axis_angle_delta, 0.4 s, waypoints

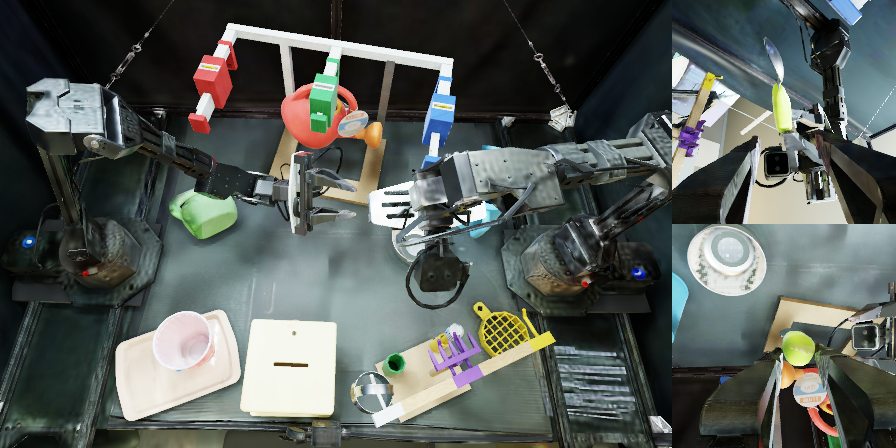R -18 -115 285, 29 8 -95, -9 99 6, 20. L 45 -30 214, -25 -93 25, 69 1 72, 37. Camera -317 -1 840, 45 -1 -89, 2 -100 2

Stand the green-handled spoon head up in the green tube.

right position: -0.4 1.0 0.2; rotation: 0.60 -0.80 0.01 3.1; gripper: 0.0
left position: 0.0 0.0 0.0; rotation: 0.04 0.95 -0.32 0.1; gripper: 3.8
